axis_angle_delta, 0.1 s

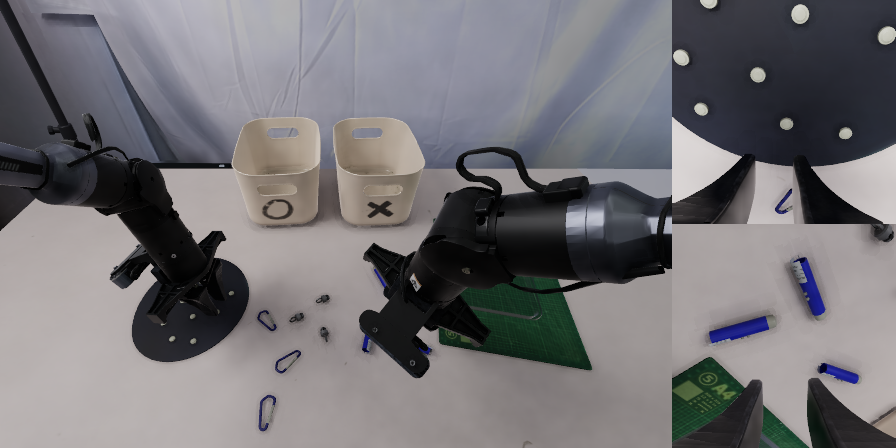R 243 -102 105, 33 1 -94, 62 75 22, 24. L 293 197 48, -8 -24 -97, 97 -25 -2, 22. Camera -9 1 493, 74 -1 -68, -1 -100 0

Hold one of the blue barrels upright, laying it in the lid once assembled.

right position: 0.7 1.6 -1.1; rotation: -0.59 0.07 0.81 13.4; gripper: 2.4
left position: 0.3 -0.2 -0.3; rotation: -0.26 0.00 0.96 1.5; gripper: 2.1
